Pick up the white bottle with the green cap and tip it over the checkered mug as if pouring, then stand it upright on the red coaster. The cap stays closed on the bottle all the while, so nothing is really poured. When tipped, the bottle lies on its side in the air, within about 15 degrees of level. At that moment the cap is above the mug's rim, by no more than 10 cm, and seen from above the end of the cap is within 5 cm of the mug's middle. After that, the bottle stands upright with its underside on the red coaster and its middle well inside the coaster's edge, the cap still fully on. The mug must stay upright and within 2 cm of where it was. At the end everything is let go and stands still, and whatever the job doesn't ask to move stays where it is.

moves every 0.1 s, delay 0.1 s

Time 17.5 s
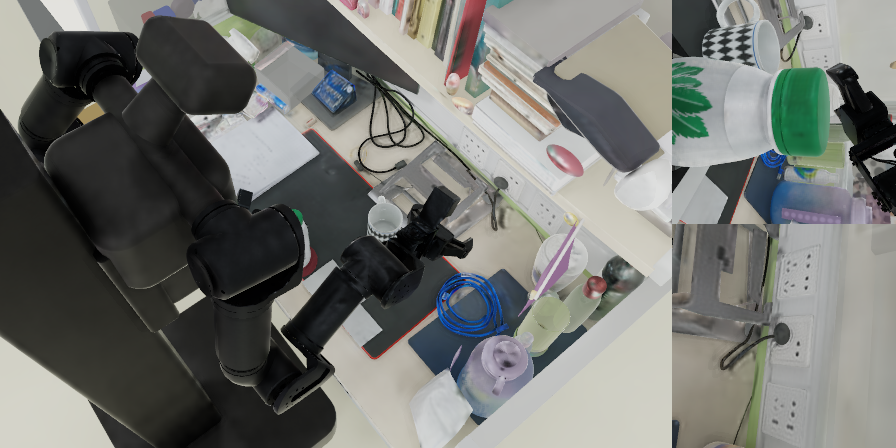C561 R560793417557557560572500431107e467760331 L481808413596526488487500401061e358750438

L500504500
L500502500
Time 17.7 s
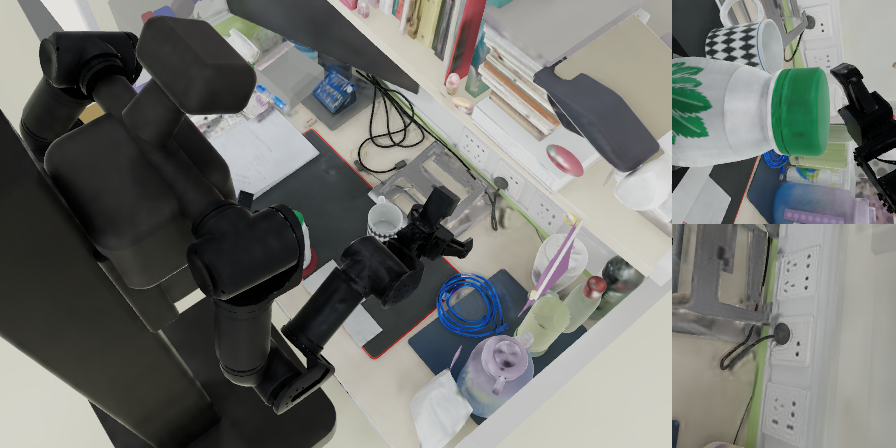C561 R560793417557557560572500431107e467760331 L481810413596526488487500401061e358751437

hold
hold
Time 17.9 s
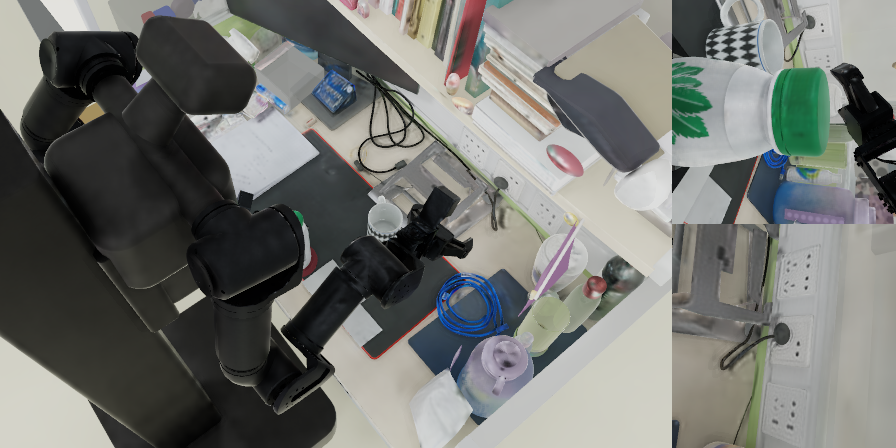C561 R560793417557557560572500431107e467760331 L481810413596526488487500401061e358751437

hold
L500501499500500500540
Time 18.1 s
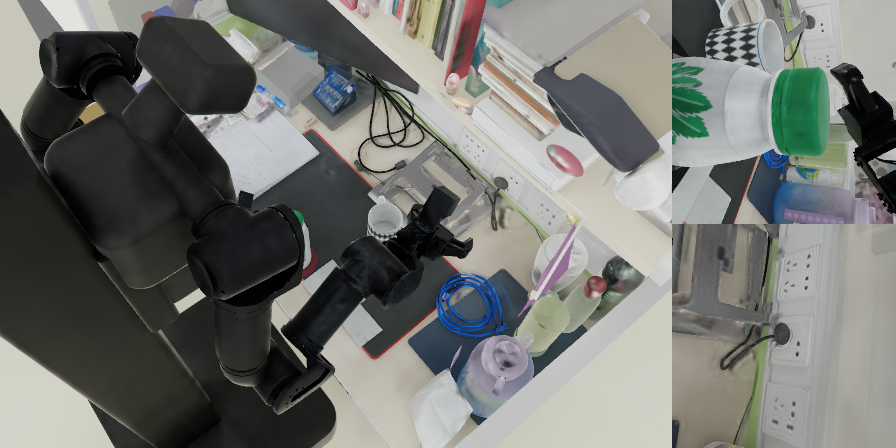C561 R560793417557557560572500431107e467760331 L481810413596526488487500401061e359751437

L500501499500500500540
L500500500500500500540
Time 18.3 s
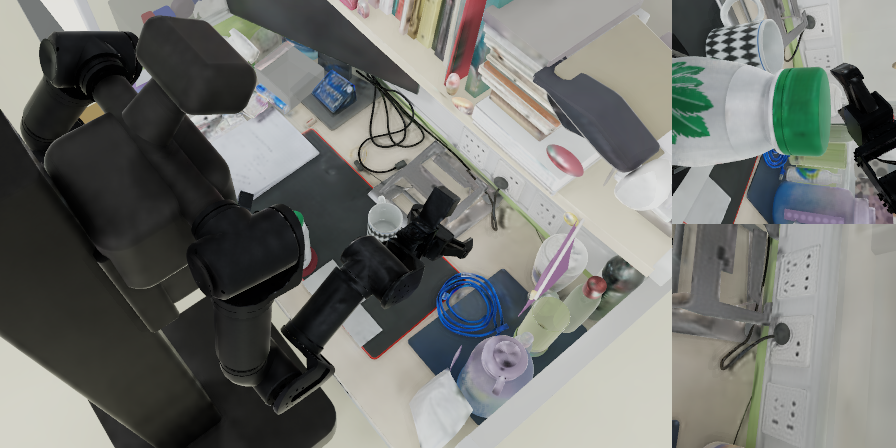C561 R560793417557557560572500431107e467760331 L481810413596526487487500401075e359751437

L500500500500500500521
L500500500500500500508
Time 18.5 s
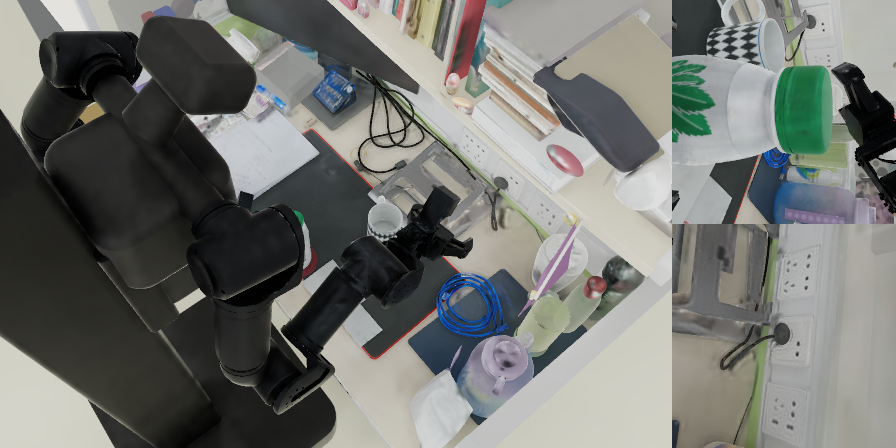C561 R560793417557557560572500431107e467760331 L481810413596526487487500401102e359751437

hold
hold
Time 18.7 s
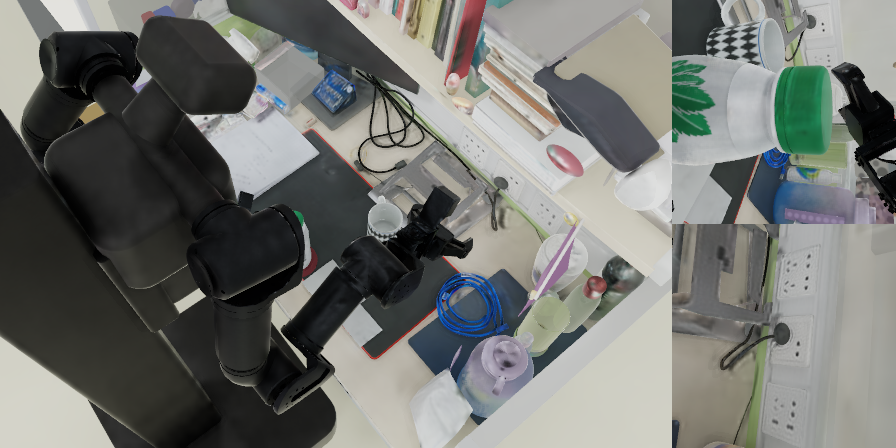C561 R560793417557557560572500431107e467760331 L481810413596526487487500401107e359751437

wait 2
L488496502
L476493503
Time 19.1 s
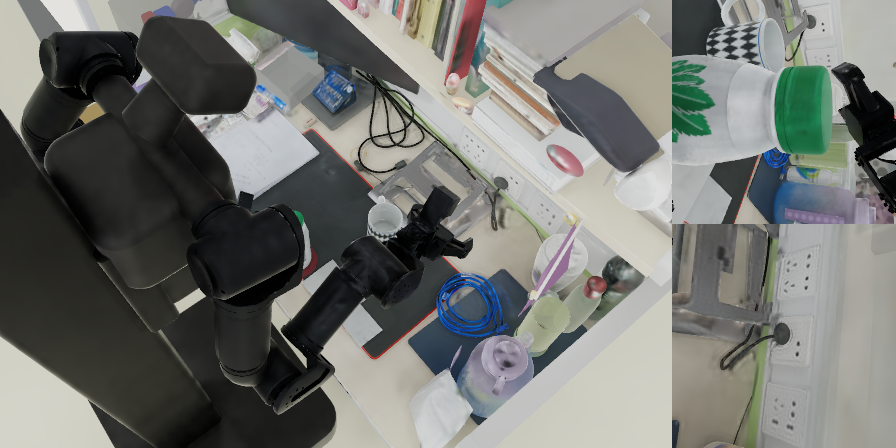C561 R560793417557557560572500431107e467760331 L481809413596526487487500401107e358750438

L463489505
L457483505
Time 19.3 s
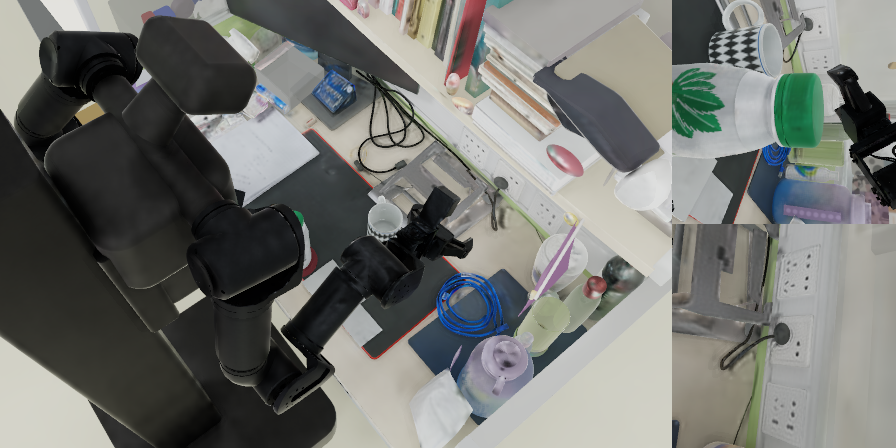C561 R560793417557557560572500431107e467760331 L476807414596525487487500401107e354747440

L461479504
L467478502
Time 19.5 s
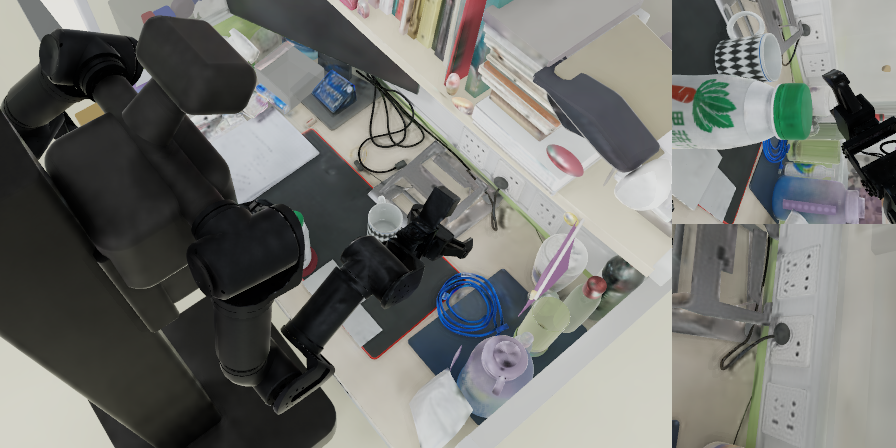C561 R560793417557557560572500431107e467760331 L468803415596526487487501401107e348742443

L481486501
L492497500
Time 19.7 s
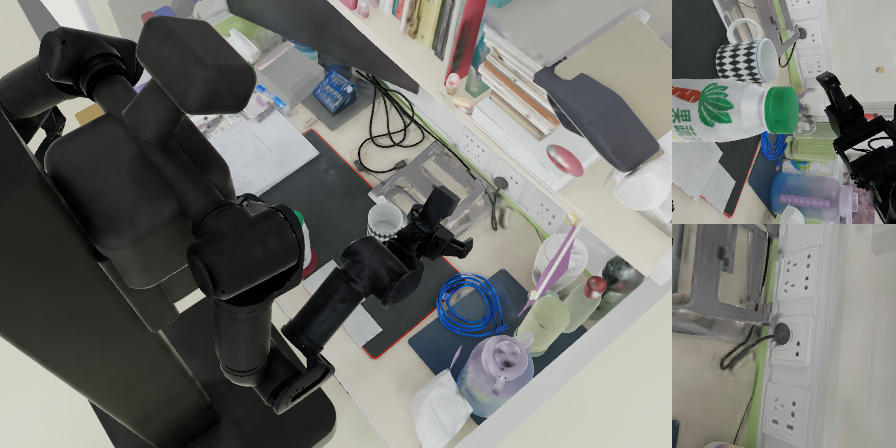C561 R560793417557557560572500431107e467760331 L462799416596526487487500401107e344738445

hold
hold
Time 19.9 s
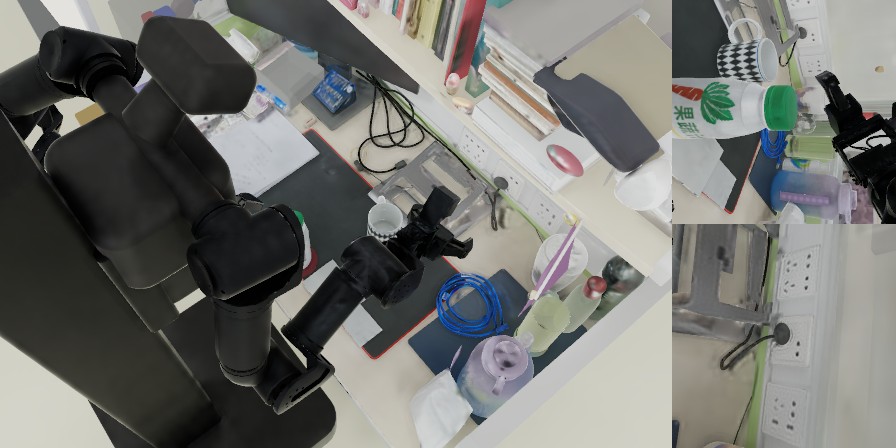C561 R560793417557557560572500431107e467760331 L461799416596526487487500401107e343737445

hold
hold
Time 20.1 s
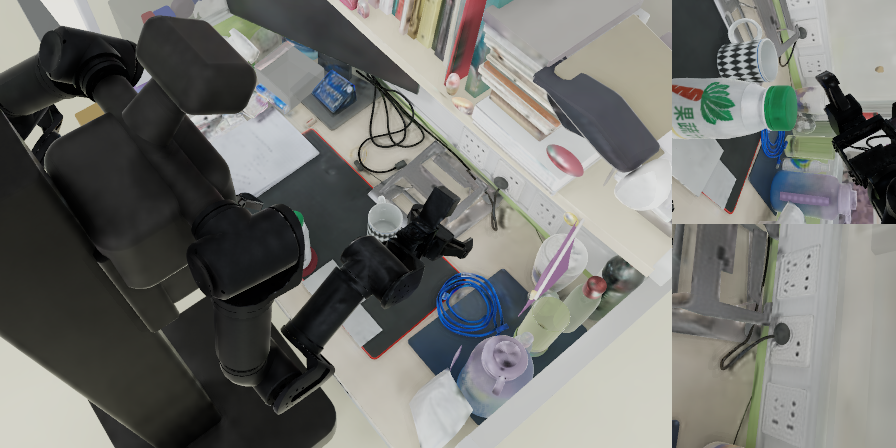C561 R560793417557557560572500431107e467760331 L461799416596526487487500401107e343737445

hold
hold
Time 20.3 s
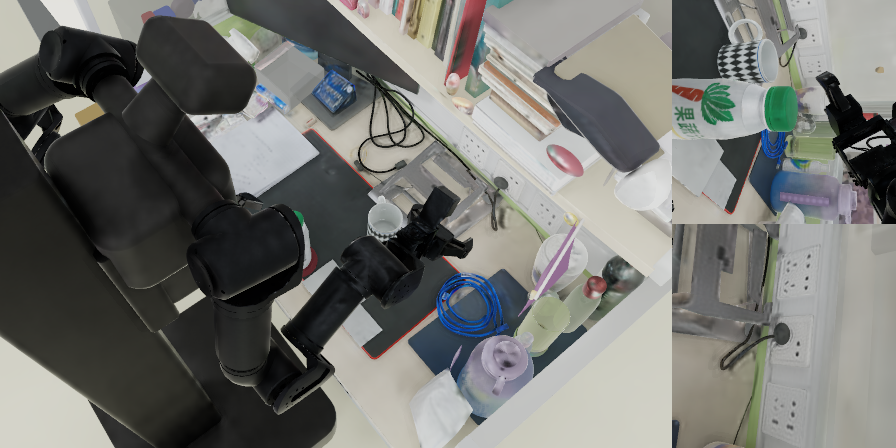C561 R560793417557557560572500431107e467760331 L461799416596526487487500401107e343737445

hold
hold
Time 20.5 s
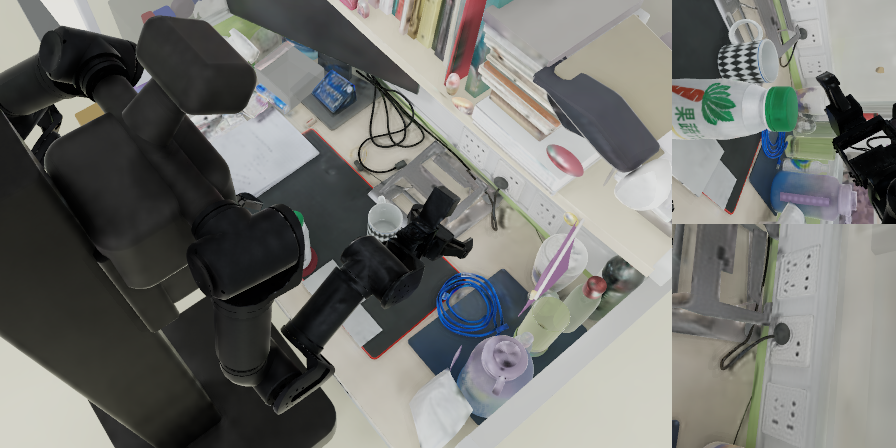C561 R560793417557557560572500431107e467760331 L461799416596526487487500401107e343737445

hold
hold
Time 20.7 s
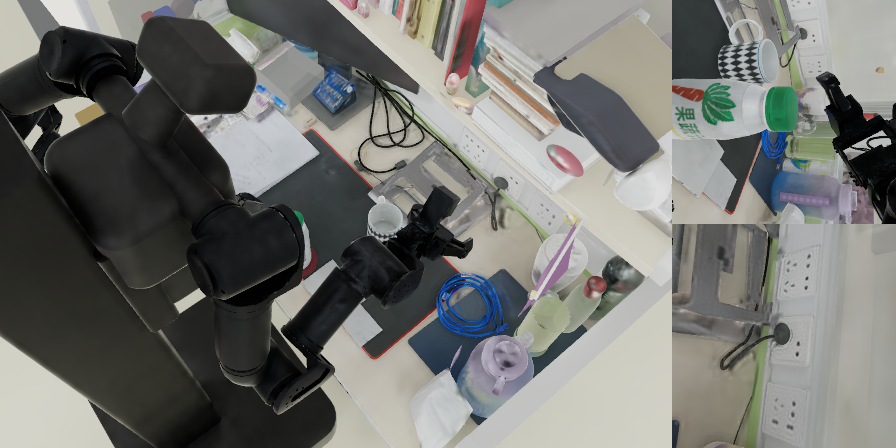C561 R560793417557557560572500431107e467760331 L461799416596526487487500401107e343737445

hold
hold
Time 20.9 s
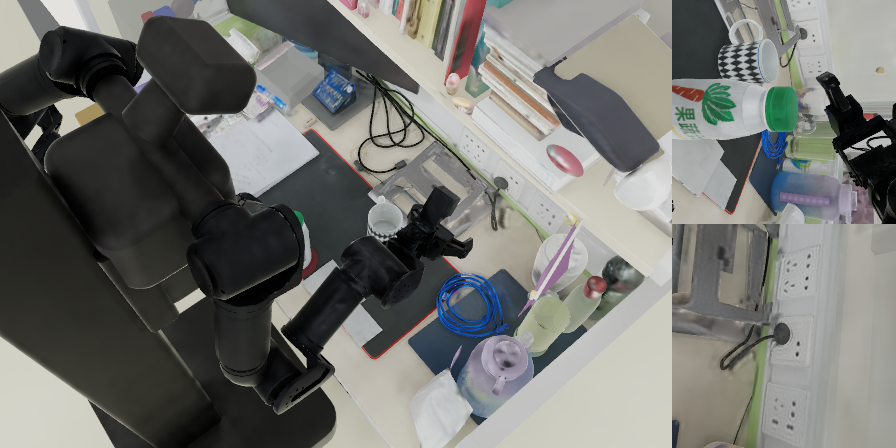C561 R560793417557557560572500431107e467760331 L461799416596526487487500401107e343737445

done
